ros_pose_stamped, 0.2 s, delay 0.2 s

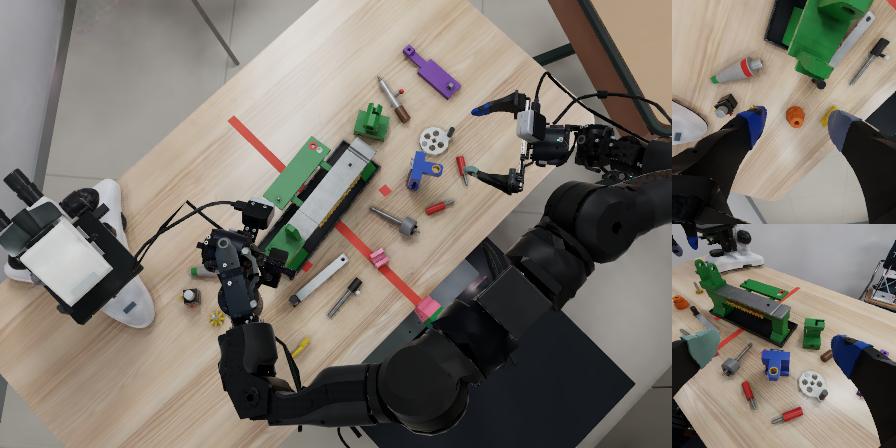R 215 -227 217, 76 60 -24, 62 -78 0, 100. L 321 184 180, -1 -14 -99, -88 -47 8, 54. Camera 67 239 1402, 17 -16 -97, -69 -72 0
right_pose: {position: {x: 0.2145, y: -0.2267, z: 0.2169}, orientation: {x: -0.744, y: -0.258, z: -0.582, w: 0.204}}
right_gripper: {position: 0.0996}
left_pose: {position: {x: 0.3205, y: 0.1841, z: 0.1800}, orientation: {x: 0.858, y: -0.509, z: 0.031, w: 0.064}}
left_gripper: {position: 0.0541}

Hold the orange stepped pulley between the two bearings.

right_pose: {position: {x: 0.2144, y: -0.2265, z: 0.2169}, orientation: {x: -0.744, y: -0.258, z: -0.582, w: 0.205}}
left_pose: {position: {x: 0.3093, y: 0.2390, z: 0.1575}, orientation: {x: 0.887, y: -0.460, z: -0.042, w: 0.021}}
left_gripper: {position: 0.0527}
